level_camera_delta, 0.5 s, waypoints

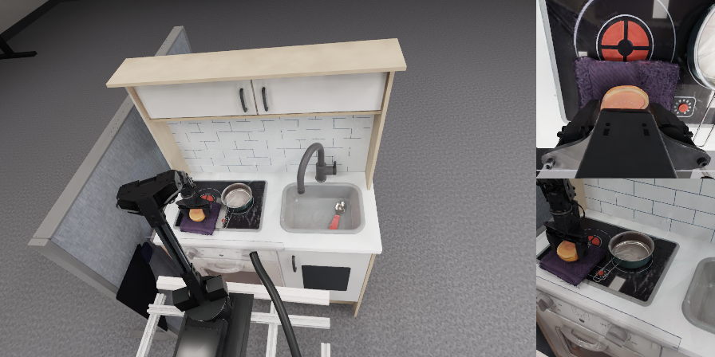R -310 728 505, 1 100 -1, 100 -1 -8, 55. Camera 764, -10 76 64, 99 13 0

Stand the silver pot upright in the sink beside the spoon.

R542460496502509500499
